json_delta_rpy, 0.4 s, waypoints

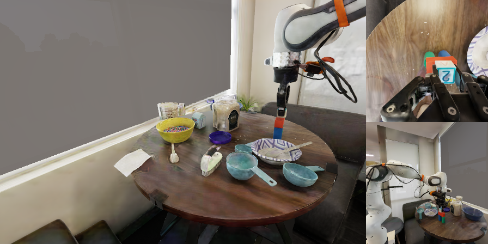R 510 -115 117, -3 1 -100, -18 98 1, 30. Camera 302 599 374, 68 -63 -38, -70 -70 -9

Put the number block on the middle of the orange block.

{"arm": {"position": {"x": 5.2, "y": 0.7, "z": -1.1}, "rotation": {"roll": -0.2, "pitch": -1.5, "yaw": 1.4}, "grip": 0.00}}
